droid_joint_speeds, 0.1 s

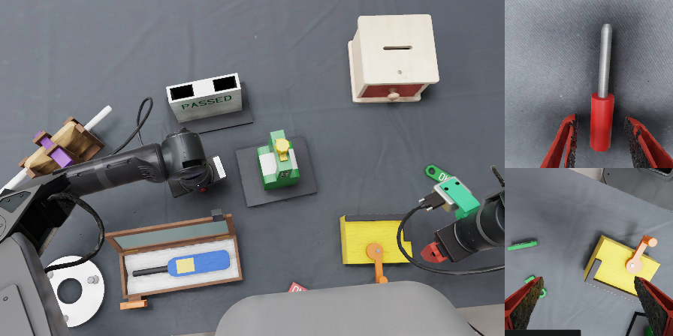R joints 40 119 -24 2 -91 77, 208 -271 187, -8 0 -100, -32 95 3, 98. L joints -17 152 -73 25 85 -95, 388 151 16, 0 0 -100, 24 -97 0, 34. Camera 211 64 921, 22 -3 -98, -12 -99 0

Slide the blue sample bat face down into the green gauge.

[0.00, 0.00, 0.00, 0.00, 0.00, 0.00, 0.00, 0.00, 0.00, 0.00, 0.00, 0.00, 0.00, 0.65]
